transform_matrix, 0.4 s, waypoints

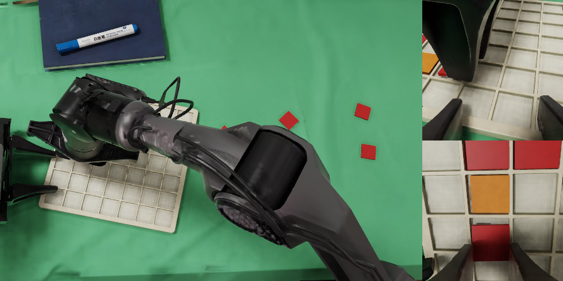R 256 91 22, 4 10 -99, -23 -97 -10, 24. L 228 147 16, 3 -94 -35, -100 -4 2, 50. Camera 2 -6 865, 31 -12 -94, -4 -99 11
right matrix: 0.972 -0.232 0.038 0.256 -0.234 -0.967 0.098 0.091 0.014 -0.104 -0.994 0.022; gripper: 0.024
left matrix: 0.029 -0.999 0.034 0.228 -0.345 -0.042 -0.938 0.147 0.938 0.015 -0.346 0.016; gripper: 0.050

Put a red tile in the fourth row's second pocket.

right matrix: 0.973 -0.221 0.063 0.264 -0.226 -0.971 0.081 0.089 0.043 -0.093 -0.995 0.022; gripper: 0.017
left matrix: 0.040 -0.999 0.033 0.228 -0.452 -0.048 -0.891 0.159 0.891 0.020 -0.453 -0.011
